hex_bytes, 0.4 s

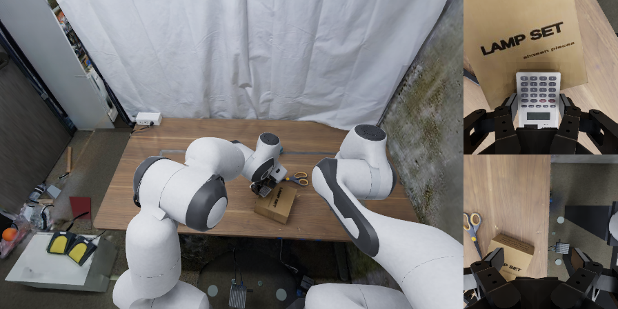R 327 762 415, 1 100 2, -5 2 -100, 85. L 117 968 575, -1 100 0, -66 -1 -75, 51. Camera 1081, -1 78 62, 100 2 0

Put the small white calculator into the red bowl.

800800800800800800000612A0D71F813795802DEF
